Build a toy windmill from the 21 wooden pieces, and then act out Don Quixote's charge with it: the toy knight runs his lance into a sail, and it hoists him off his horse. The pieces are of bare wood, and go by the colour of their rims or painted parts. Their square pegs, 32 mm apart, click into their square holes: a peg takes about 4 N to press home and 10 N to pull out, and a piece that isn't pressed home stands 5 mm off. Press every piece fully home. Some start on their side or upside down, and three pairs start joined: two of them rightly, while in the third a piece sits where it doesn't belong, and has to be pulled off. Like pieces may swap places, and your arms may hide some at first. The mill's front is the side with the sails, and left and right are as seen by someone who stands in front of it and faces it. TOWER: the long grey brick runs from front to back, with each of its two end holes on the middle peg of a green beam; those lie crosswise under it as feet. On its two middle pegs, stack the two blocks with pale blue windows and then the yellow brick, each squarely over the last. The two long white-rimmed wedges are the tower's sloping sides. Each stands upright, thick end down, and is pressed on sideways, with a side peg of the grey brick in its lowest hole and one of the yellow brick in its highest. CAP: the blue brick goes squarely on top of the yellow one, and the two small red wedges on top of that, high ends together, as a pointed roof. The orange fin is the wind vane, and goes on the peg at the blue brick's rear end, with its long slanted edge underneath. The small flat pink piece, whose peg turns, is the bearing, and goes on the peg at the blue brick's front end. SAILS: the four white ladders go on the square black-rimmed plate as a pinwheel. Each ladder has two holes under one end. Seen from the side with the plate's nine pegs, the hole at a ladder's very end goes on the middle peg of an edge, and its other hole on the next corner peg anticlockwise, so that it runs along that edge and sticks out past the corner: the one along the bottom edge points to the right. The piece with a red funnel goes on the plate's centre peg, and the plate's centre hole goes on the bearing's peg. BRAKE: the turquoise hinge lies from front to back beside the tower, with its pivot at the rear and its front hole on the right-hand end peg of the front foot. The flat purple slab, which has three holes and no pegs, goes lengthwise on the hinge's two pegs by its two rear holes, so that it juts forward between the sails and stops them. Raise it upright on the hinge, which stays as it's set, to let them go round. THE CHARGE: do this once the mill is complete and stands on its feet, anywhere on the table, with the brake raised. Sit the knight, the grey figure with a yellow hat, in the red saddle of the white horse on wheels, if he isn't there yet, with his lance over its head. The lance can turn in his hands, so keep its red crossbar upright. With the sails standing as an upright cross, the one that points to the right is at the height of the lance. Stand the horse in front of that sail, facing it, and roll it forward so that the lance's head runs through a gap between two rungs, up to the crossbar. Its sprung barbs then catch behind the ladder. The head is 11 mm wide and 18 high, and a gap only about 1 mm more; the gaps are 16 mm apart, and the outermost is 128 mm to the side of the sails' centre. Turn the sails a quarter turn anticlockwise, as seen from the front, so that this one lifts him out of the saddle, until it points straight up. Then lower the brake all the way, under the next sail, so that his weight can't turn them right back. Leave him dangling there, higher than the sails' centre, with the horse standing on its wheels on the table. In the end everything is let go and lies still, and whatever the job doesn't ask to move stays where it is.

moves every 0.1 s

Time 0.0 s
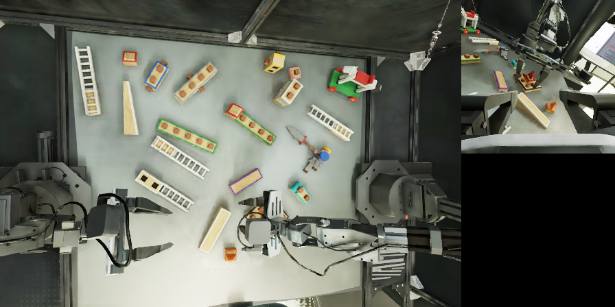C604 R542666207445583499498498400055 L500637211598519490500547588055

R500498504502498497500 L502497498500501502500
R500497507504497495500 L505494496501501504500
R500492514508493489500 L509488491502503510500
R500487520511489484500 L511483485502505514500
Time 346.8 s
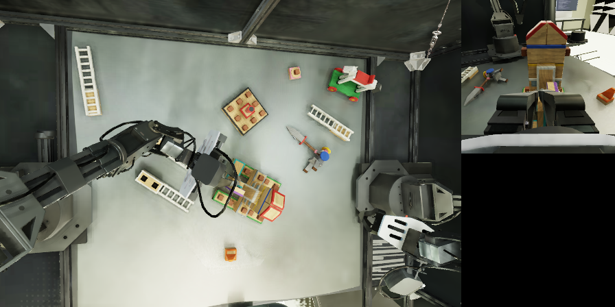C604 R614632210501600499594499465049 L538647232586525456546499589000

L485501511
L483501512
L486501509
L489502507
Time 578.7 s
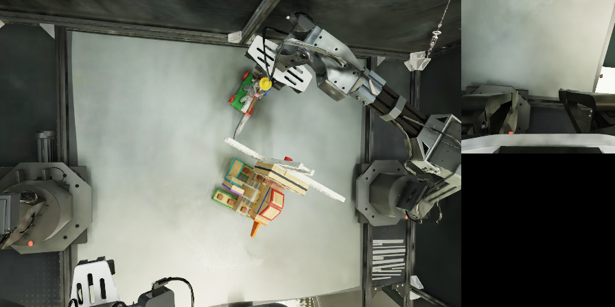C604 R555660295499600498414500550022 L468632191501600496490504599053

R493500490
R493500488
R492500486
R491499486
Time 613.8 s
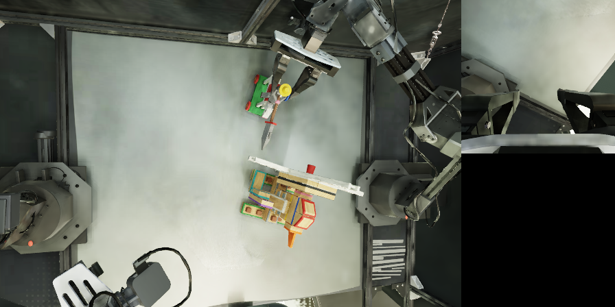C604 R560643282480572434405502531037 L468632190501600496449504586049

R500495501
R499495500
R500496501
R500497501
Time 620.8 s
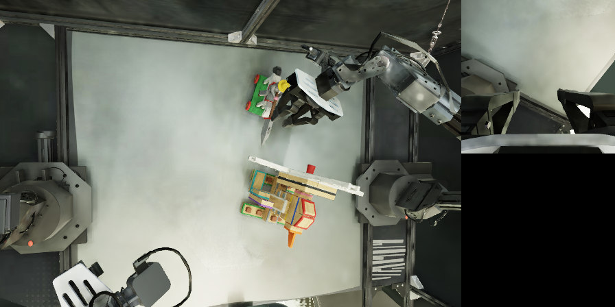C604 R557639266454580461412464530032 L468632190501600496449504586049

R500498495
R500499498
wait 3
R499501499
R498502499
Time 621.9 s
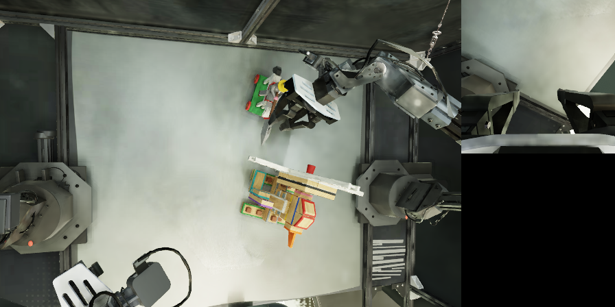C604 R556640264454580462412463529032 L468632190501600496449504586049

R493517495
R493518495498499499500
R493517495
R494516495
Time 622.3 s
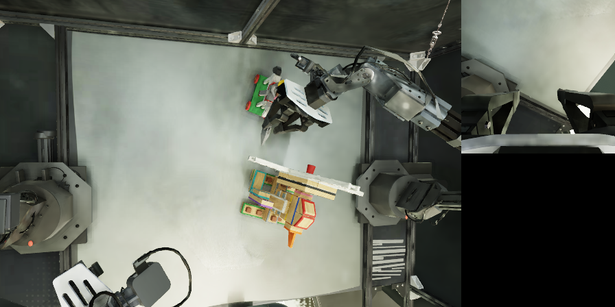C604 R553644262454580461412463528032 L468632190501600496449504586049

R496514497
R497512497
R498509499
R499509499
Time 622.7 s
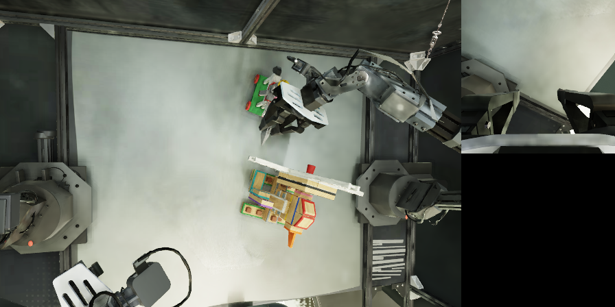C604 R552645262454580461412463528032 L468632190501600496449504586049

R500508499
R500508499
R500507499
R500507499
R500505499
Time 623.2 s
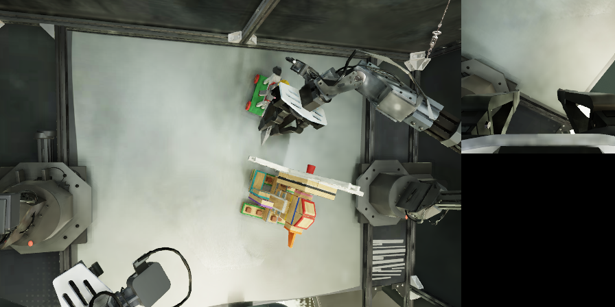C604 R552647262454580461411464529032 L468632190501600496449504586049

R500503500
hold
hold
hold
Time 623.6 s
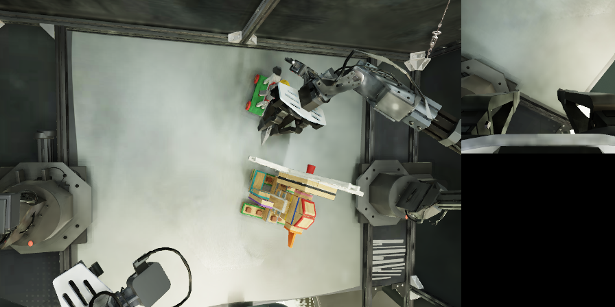C604 R552647262455580460411464529032 L468632190501600496449504586049

R500500500500500500468
R500500500500500500468
R500500500500500500482
R500500500500500500490
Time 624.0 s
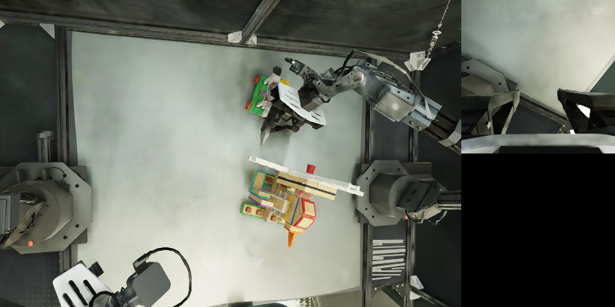C604 R552647262455580460411464529011 L468632190501600496449504586049

R500500500500500500490
R500500500500500500490
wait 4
R500500500500500499490
R500500500499500497490
R500500500497500494490
R499499500497500491490
R500499500496500488490
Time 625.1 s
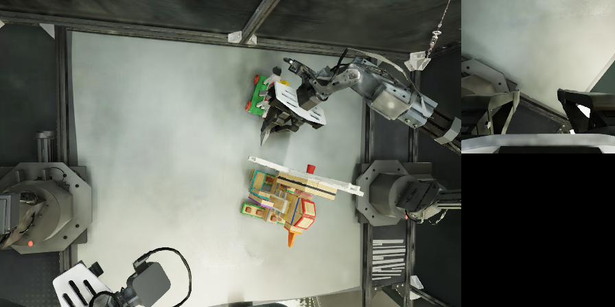C604 R552647261461582458409472530011 L468632190501600496449504586049

R500500501496500486490
R501499501496499486490
R501500501496499486490
R500500501497500487490
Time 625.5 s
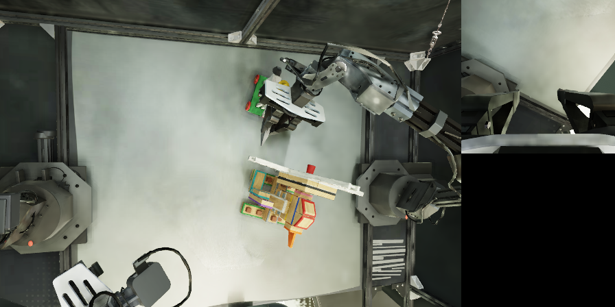C604 R553647261475585453405489530011 L468632190501600496449504586049

R501499501497500489490
R500498501498500492490
R500499502499500494490
R500499501500500497490
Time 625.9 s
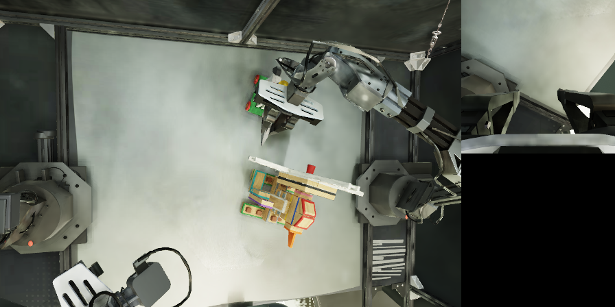C604 R553648261483585450405499530011 L468632190501600496449504586049

hold
R500498502
R500498502
R499499501
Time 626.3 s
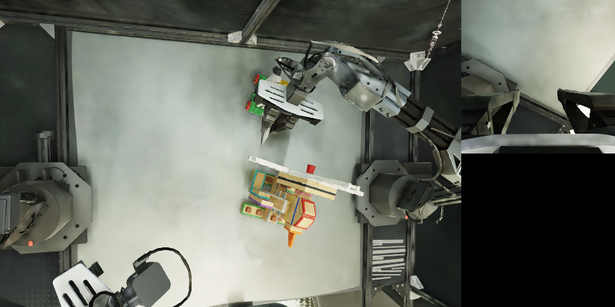C604 R553648261484585451405499530011 L468632190501600496449504586049

R499499501
R499498501
hold
R499498500
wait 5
R500499500500500500519
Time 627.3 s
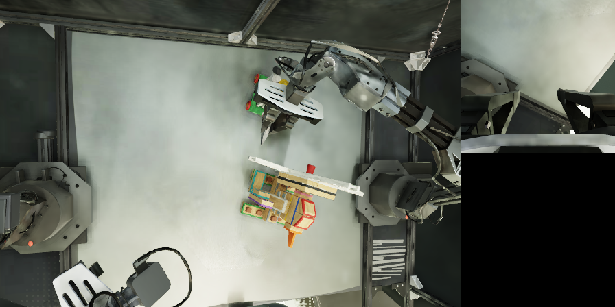C604 R553648261484586451405499530012 L468632190501600496449504586049

R500500500500500500519
R500499499500500500515
hold
hold
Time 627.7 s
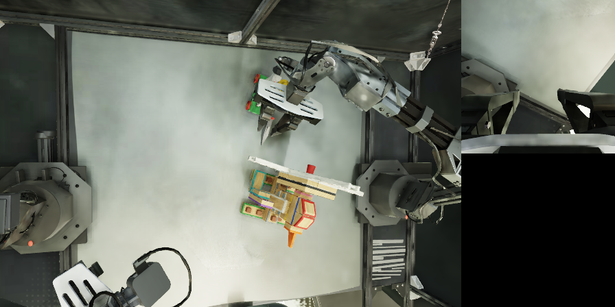C604 R553648261484586451405500530028 L468632190501600496449504586049

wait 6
R501497501
R501496502
R502491505
R502487509
R502479512499501500500
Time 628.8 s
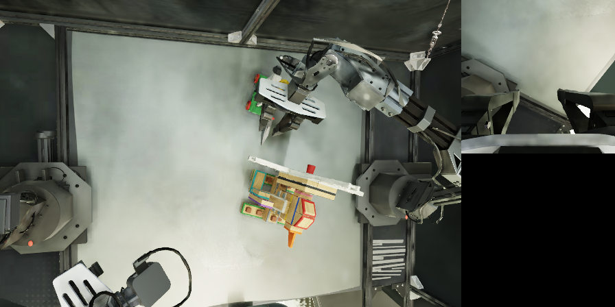C604 R553644262485585450404500529028 L468632190501600496449504586049

R502473515
R509466516492504499500
R515463514485506496500
R530468509472507493500
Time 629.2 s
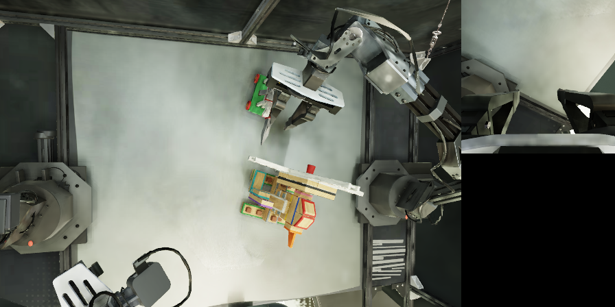C604 R556631264485579441406506533028 L468632190501600496449504586049

R541473504463507491500
R547487497454508492500
R549498491450510493500
R541511481452512495500
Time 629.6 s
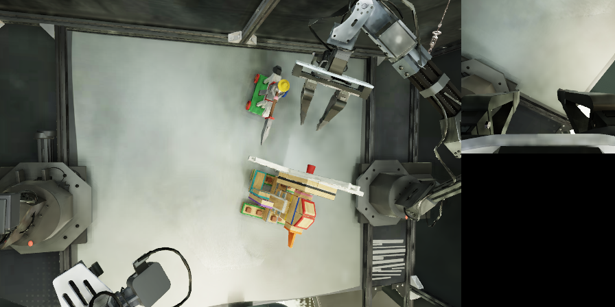C604 R569626263484547413410529532028 L468632190501600496449504586049

R532519474455513496500
R522522469465512498500
R516522468473511499500
R510518474483508499500
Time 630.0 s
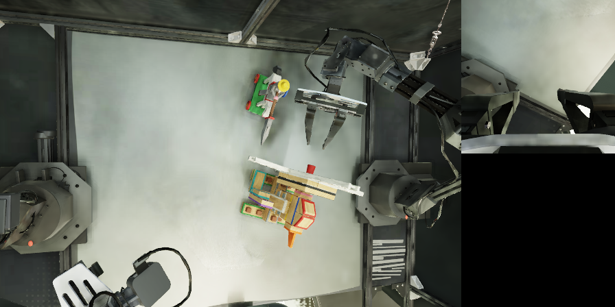C604 R579634251472505404416547527028 L468632190501600496449504586049

R507514480490506499500
R504508489495503499500
R503503495497502499500
R503500499
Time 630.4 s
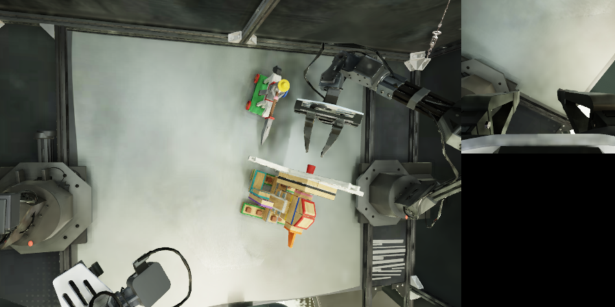C604 R580637248469500405418550527028 L468632190501600496449504586049

R502500500
hold
R502499500
hold
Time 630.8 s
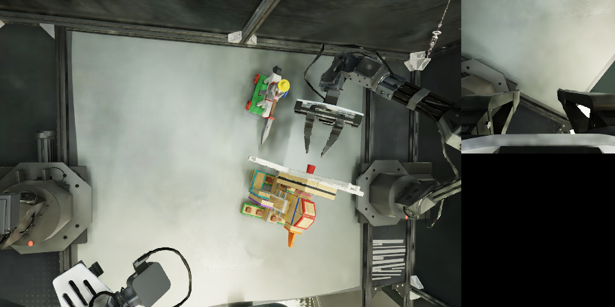C604 R580637247469500405418550527028 L468632190501600496449504586049

hold
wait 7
R500500499
R499501497
R498500494
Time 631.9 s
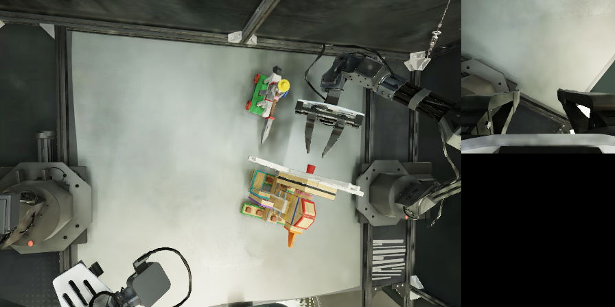C604 R580637247468499405418550527028 L468632190501600496449504586049

R497501490
R495501487
R494500484
R493500482
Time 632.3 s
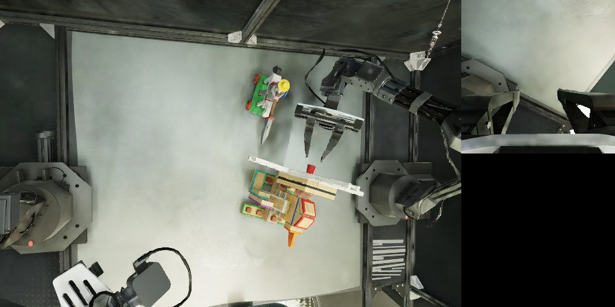C604 R579637244467499406418550528028 L468632190501600496449504586049

R493501481
R494501483
R495501484
R496501488
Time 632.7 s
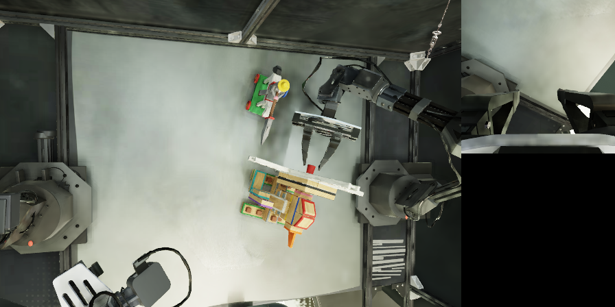C604 R578637240467499406418550528028 L468632190501600496449504586049

R497501490
R497501493
R498501494
R498501495
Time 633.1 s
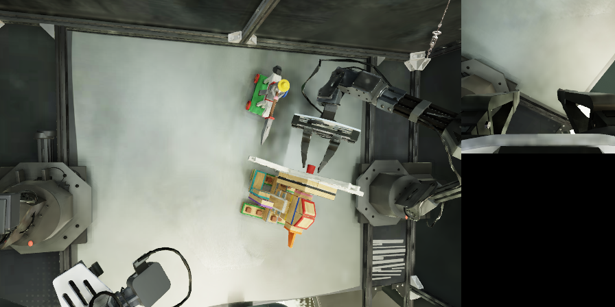C604 R577637239467499406418550528028 L468632190501600496449504586049

R498501496
R498501496
R499502496
R499502496
R499501497
hold
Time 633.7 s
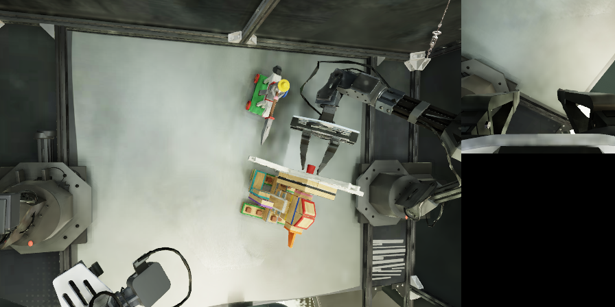C604 R577637237468499405418550527028 L468632190501600496449504586049

hold
hold
hold
R500500500500500500472
R501500500500500500472
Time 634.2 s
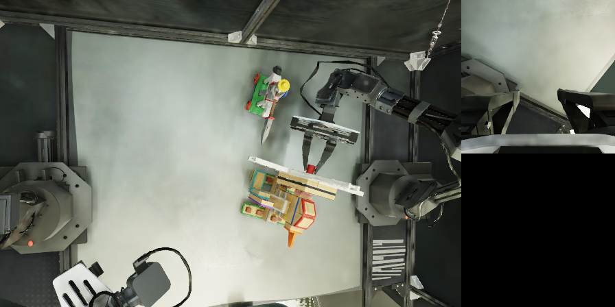C604 R577637237468499405418550527017 L468632190501600496449504586049

R500500500500500500484
R500501501500500500484
R500500501500500500484
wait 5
R500501501499500498490
R500501500498500496490
R500500501497500491490
R500501500495500487490
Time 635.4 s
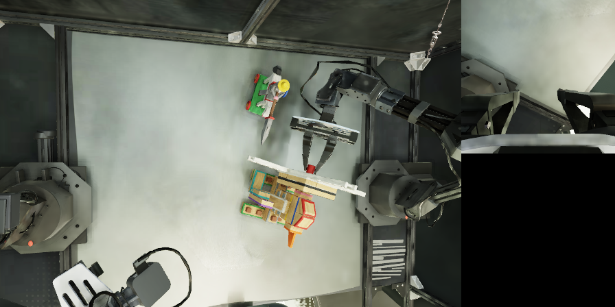C604 R577637237468499405421556526017 L468632190501600496449504586049

R500500500495500486490
R500500500495500486490
R500500500496500489490
R500500500497500492490
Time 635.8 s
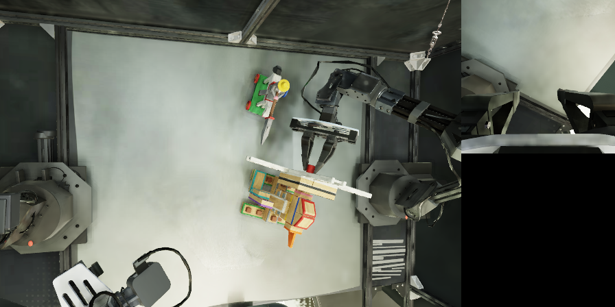C604 R577637237468499405430568523017 L468632190501600496449504586049

R501500500498500495490
R501500500499500497490
hold
hold
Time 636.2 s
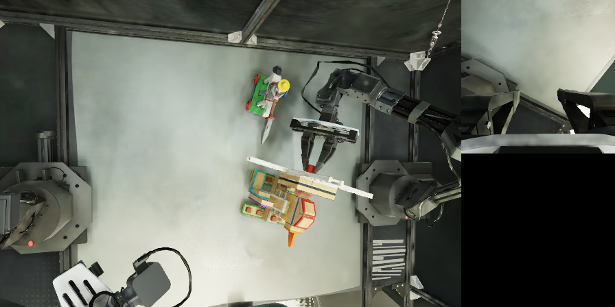C604 R577637237468499405432570522017 L468632190501600496449504586049

hold
hold
R500500500499500498490
hold
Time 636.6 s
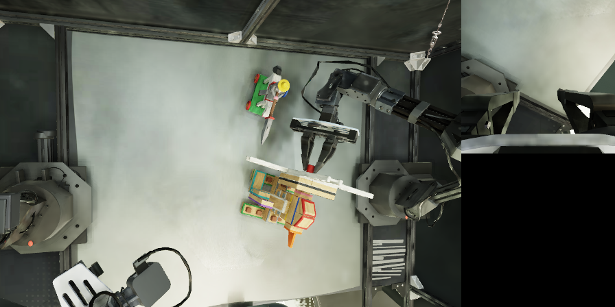C604 R577637237468499405433571522017 L468632190501600496449504586049

R500500500499500498490
hold
hold
hold
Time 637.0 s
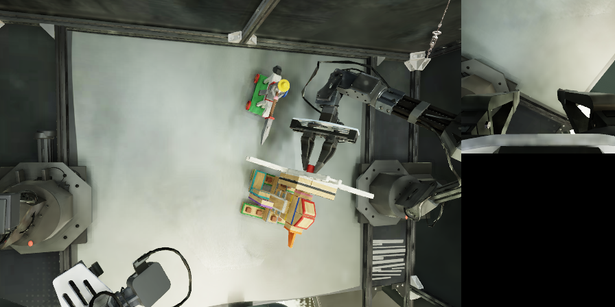C604 R577637237468499405434572522017 L468632190501600496449504586049

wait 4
R500500500500500500514
R500500500500500500514
R500500500500500500511
hold
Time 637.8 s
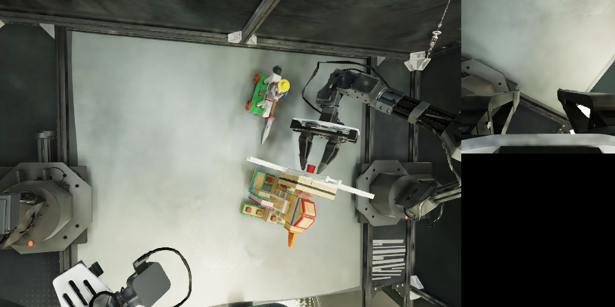C604 R577637237468499405434572521029 L468632190501600496449504586049

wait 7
R501500503
R502500506
R504500513
R506500521
R507498530504498501500
R508496536508496502500
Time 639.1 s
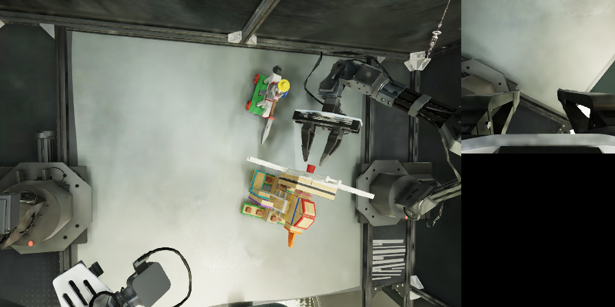C604 R579637244470501405434572522029 L468632190501600496449504586049

R506492540519491503516
R504489542529487504516
R498486544543482506509
R494482547552479507500
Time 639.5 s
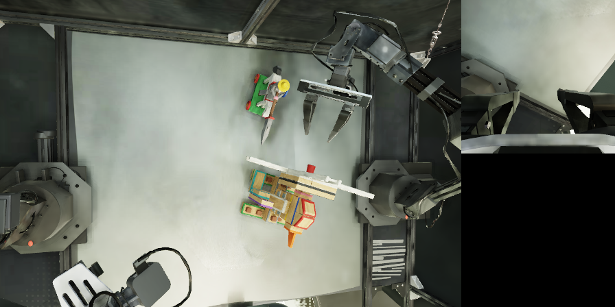C604 R580634259485535408426558534044 L468632190501600496449504586049

R486478550559479509500
R480474550562479509500
R474477555562481510500
R470481559560483509500
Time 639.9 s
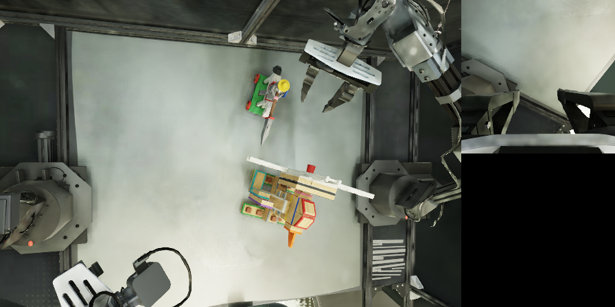C604 R573630277498586450413523543044 L468632190501600496449504586049

R470498556551485507500
R472512551544487505500
R480528537530489503500
R488538525519491500500
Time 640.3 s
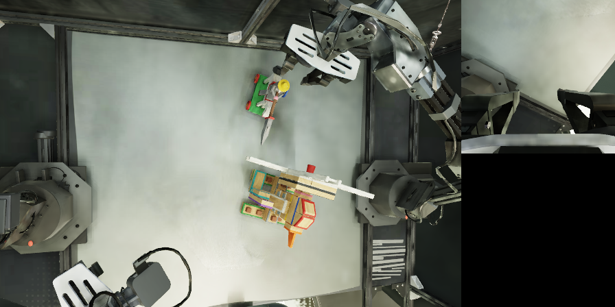C604 R564638292497600492406501535044 L468632190501600496449504586049

R496534513510494499500
R499528506505496498500
R500514503503497499500
R499506501502497500500
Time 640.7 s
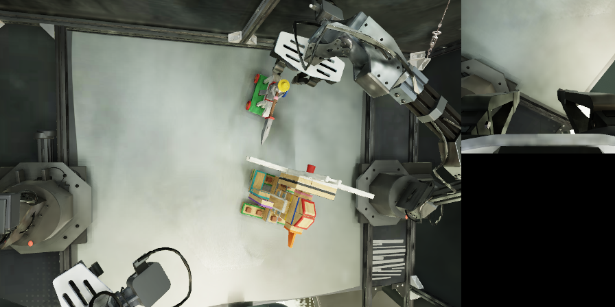C604 R564647294499600496406500533044 L468632190501600496449504586049

R498500501502497500500
R498498501502498500500
R498497502502498500500
R498497501502498500500
